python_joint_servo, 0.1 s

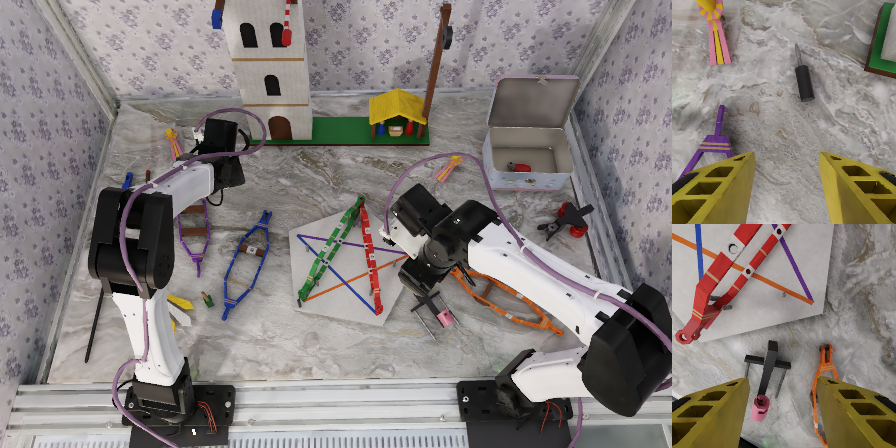R joints 39 78 59 -60 5 -10, 215 -150 117, 21 4 -98, 73 -67 13, 50. L joints -11 115 75 -18 -18 -20, 485 275 49, 55 23 -80, 30 -95 -6, 46. Camera -152 2 953, 49 1 -87, -1 -100 -2
right.servo_j([0.680, 1.364, 1.035, -1.045, 0.092, -0.170])
right.gripper.move(0.050)
left.servo_j([-0.199, 2.012, 1.316, -0.316, -0.323, -0.357])
left.gripper.move(0.046)

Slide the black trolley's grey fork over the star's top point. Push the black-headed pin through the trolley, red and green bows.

right.servo_j([0.627, 1.377, 1.073, -1.060, 0.145, -0.083])
left.servo_j([-0.233, 2.116, 1.365, -0.149, -0.419, -0.478])
left.gripper.move(0.047)
